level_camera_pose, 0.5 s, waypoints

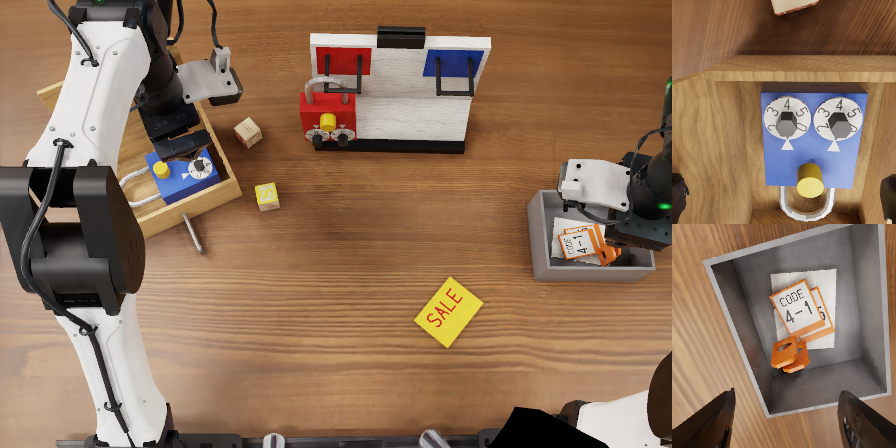R 347 767 268, 0 100 0, 26 0 97, 49. L -225 794 422, 0 100 6, 43 5 -90, 91. Camera 910, -1 94 33, 100 1 0
R587692317500600500526500597049 L444699356500600506543505410091

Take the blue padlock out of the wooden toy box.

R587692317500600500526500597050 L444704351500600502544502410091
